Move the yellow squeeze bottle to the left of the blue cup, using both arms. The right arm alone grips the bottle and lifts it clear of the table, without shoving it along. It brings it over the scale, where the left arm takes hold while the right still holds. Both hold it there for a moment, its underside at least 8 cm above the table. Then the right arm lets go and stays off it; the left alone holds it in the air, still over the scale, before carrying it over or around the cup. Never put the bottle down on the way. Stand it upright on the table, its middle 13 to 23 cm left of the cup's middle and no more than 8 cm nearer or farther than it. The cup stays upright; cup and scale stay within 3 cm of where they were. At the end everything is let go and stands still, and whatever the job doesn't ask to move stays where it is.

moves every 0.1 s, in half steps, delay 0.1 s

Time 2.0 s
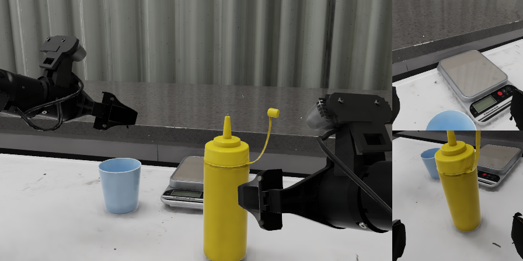C516 R522553362455533583589511544100 L466543422567534566571499429100

R469462533514510507500 L570448539506526492500
R473466530514510505500 L571446543507528494500
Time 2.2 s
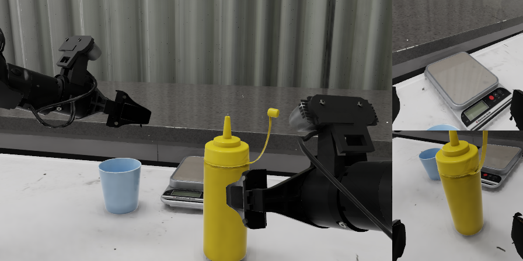C516 R520554364458533584590511541100 L472544424572535559564497423100

R477466525513508503500 L558444539509520494500
R478464520515506502500 L549444537509518496500
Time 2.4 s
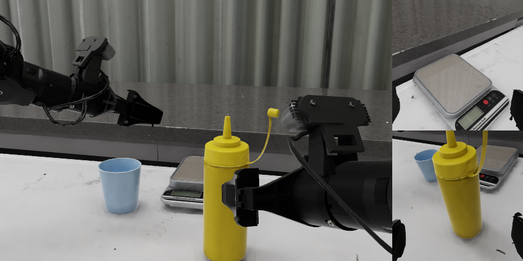C516 R519554365461533586592510538100 L478544427577537552557496418100

R480464518515506502500 L545444538512516497500
R480466518513504503500 L542440541511514495500
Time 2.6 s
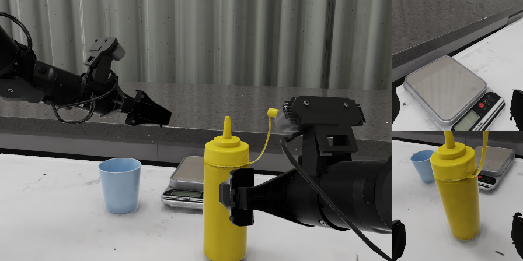C516 R519554366463533587593509536100 L481545429580538546552495414100

R481464515514502505500 L532438535511508495500
R481466513513502503500 L525436533513504495500
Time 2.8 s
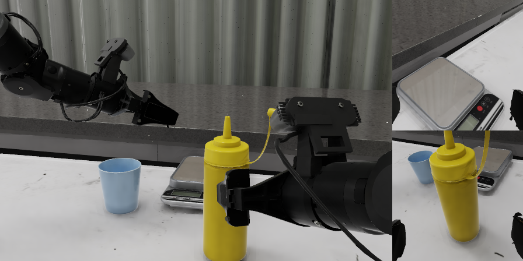C516 R518555366465533588594508534100 L485546431582539541546495412100

R481466513513502503500 L521434534513502495500
R481466513513502503500 L519434534515500494500
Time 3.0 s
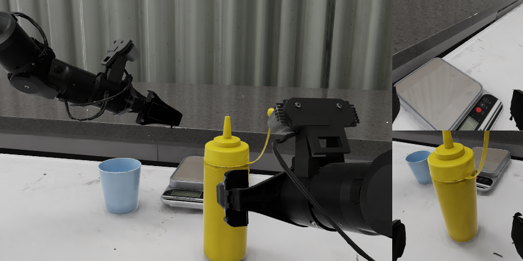C516 R518555367467533588594507533100 L486546432583540538543495410100

R481466513514502505500 L517432533515498494500
R480464511512500505500 L511430528514496492500
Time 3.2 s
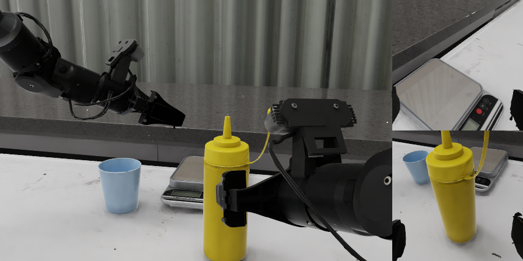C516 R518555367468533589595506531100 L488547433584541535541495409100

R480466511513500503500 L507428525514492490500
R480468511513502503500 L504428524514492490500
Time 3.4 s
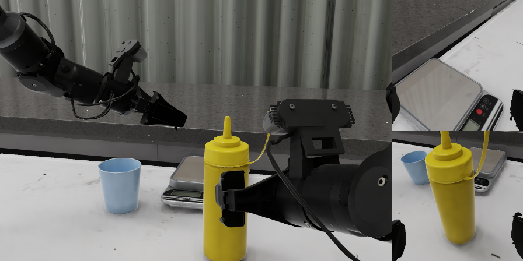C516 R518555367470533589595505530100 L489547433584542534539495408100

R480468511513502501500 L502426524516490490500
R480468511513504503500 L502426524516490490500
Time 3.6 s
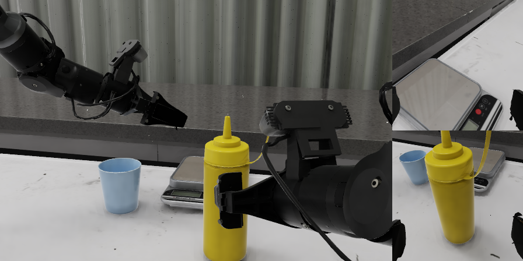C516 R518555368471533590596504529100 L489547433584542533539494408100

R482468509513504501500 L502426524516490490500
R482468509513504501500 L502434522514490492500
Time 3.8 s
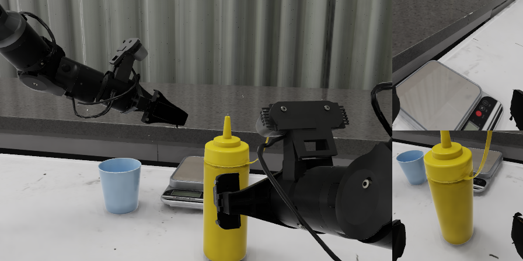C516 R518556368473533591596502528100 L489545434585541534539495408100

R482468509513502501500 L498454517511492495500
R482470509513502501500 L497476511505494497500
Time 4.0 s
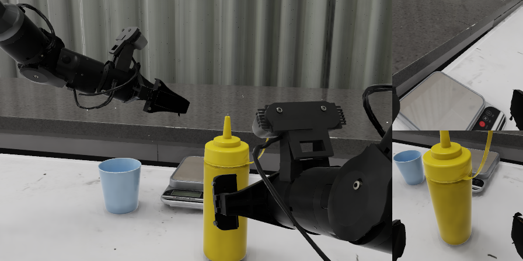C516 R518556368476533591597500526100 L489540435585537537541498409100

R482470509513502503500 L497492505
R482470509513502503500
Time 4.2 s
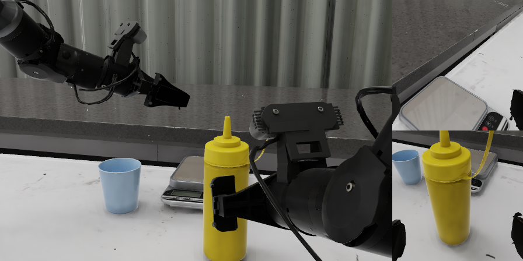C516 R518556368477532592597498524100 L489538436585536539542499409100

R483470507513502503500
R481470507513502503500
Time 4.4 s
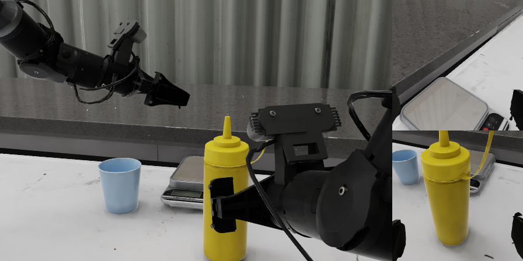C516 R518556368479532592597497523100 L489538436585536539543499410100

R481468507511500503500
R481468507510498506500
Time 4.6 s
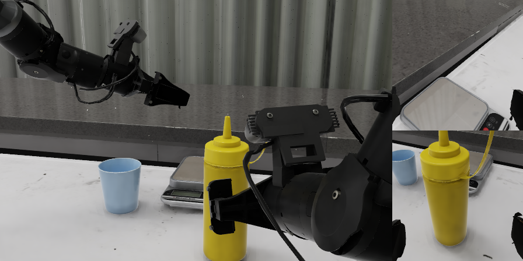C516 R518556368481531593598496521100 L489538436585536539543499410100

R483468507510496506500
R481470507510496506500
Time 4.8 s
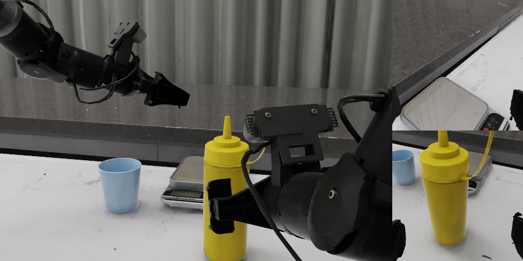C516 R518556368482531593598495521100 L489538436585536539543499410100

R485472504510496506500
R488478503507496504500
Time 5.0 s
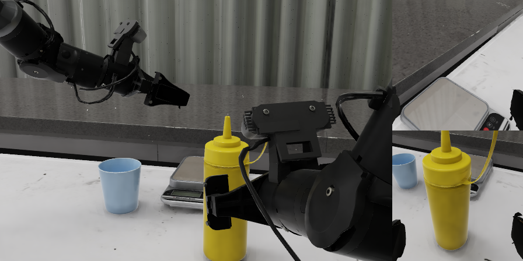C516 R517555369481530594598496521100 L489538436585536539543499409100

R492488502
R496494501
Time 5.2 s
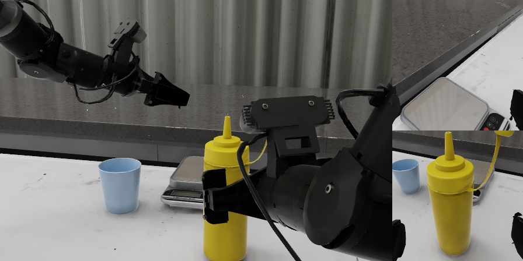C516 R516553369480527594597497522100 L489538436585536539542499409100

hold
hold
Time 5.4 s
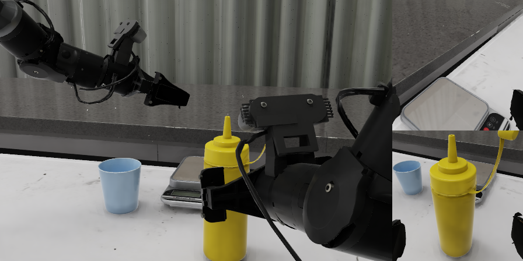C516 R515553369479527594597497523100 L489538436585536539542499409100

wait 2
R495508514
R491514529
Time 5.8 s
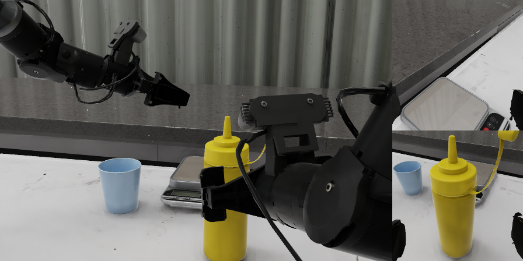C516 R515552369479526594597497523100 L489538436585536539542499409100

R483524552496500501500
R476532566494500500500
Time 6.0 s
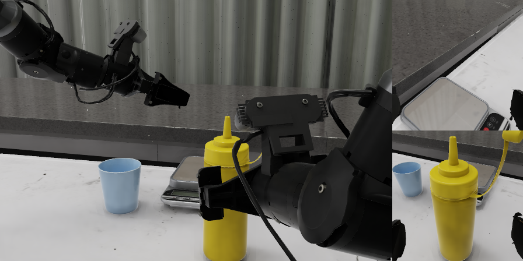C516 R515553372479526594597496523100 L489538436585536539542499409100

R480530551494498500500
R484530548494498502500
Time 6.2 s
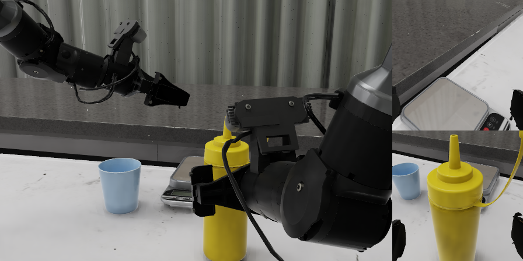C516 R513554376479526594597496523100 L489538436585536539542499409100

R487528553
R489522553495502503500
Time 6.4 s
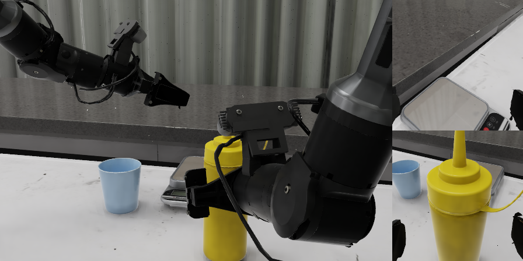C516 R511557381478527593597495525100 L489538436585536539542499409100

R491518544
R496512532
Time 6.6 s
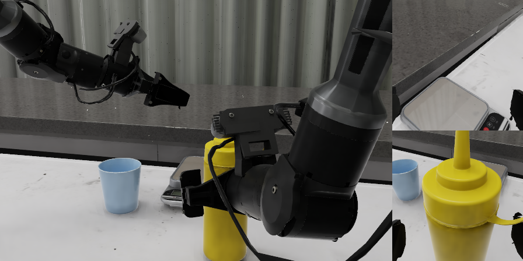C516 R509559385477528593597495525100 L489538436585536539542499409100

R500508525497504503500
R503504518497504505500
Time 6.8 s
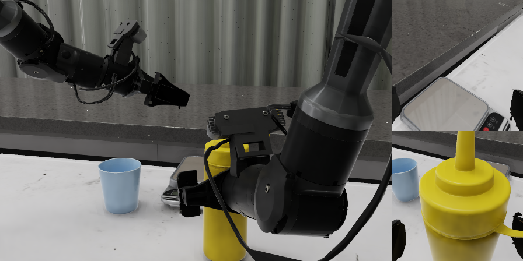C516 R508561388477529593597495526100 L489538436585536539542499409100

R504504515497504505500
R507502511497504505460
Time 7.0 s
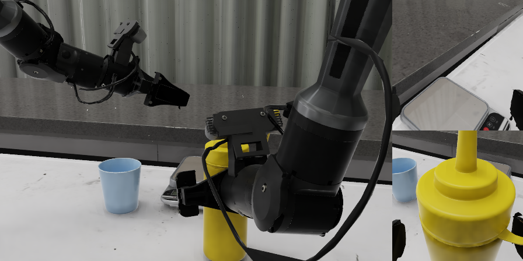C516 R508561389477529593597495526100 L489538436585536539542499409100

R506500507499506504460
R507498504499506504467
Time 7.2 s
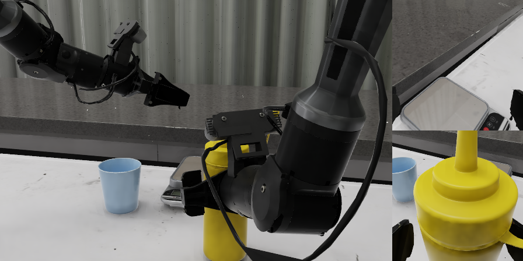C516 R508562389477529593596495526075 L489538436585536539542499409100

R507496504499506504487
R507494504499506504490
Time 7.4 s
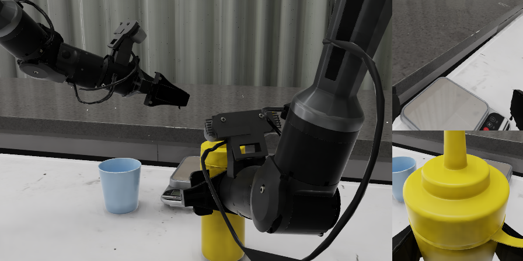C516 R508562390477529593596495526062 L489538436585536539542499409100

R507494504499506504490
R507496502499504504491
